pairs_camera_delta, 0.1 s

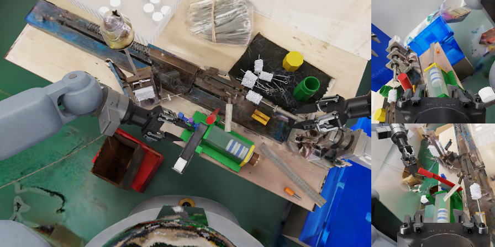R 282 -11 803, -79 18 58, 36 -64 68, 55. L -3 28 859, 81 32 49, -55 71 44, 43. Camera 1044, 0 -27 -96

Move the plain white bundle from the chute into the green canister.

R: position x=+0 y=+0 z=+0 grip=+1 | L: position x=-4 y=+16 z=+4 rotation rx=+4.6 ry=-2.9 rz=+7.6 grip=+1
